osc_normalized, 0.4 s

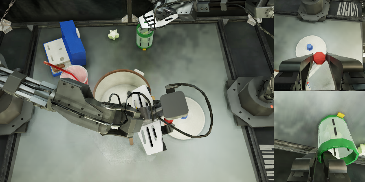R 325 -94 81, 44 18 -88, -36 93 1, 4. L -138 -100 242, 21 -68 -71, -97 -20 -9, 23. Camera -317 -14 778, 44 -1 -90, -3 -100 0

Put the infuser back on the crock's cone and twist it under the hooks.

[0.000, -0.003, 0.000, -0.004, 0.002, -0.004, 1.00, 0.000, -0.002, -0.033, 0.000, 0.000, 0.000, 1.00]
